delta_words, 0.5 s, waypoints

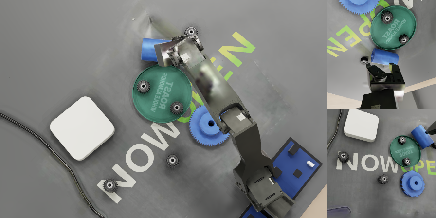R 13 660 210, -19 94 30, -95 -10 -28, 33. Camera 714, 0 98 19, 100 0 0

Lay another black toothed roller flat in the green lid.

R right 31 down 22 away 39 tipnear 3 cw 24 tipleft 3 open 1
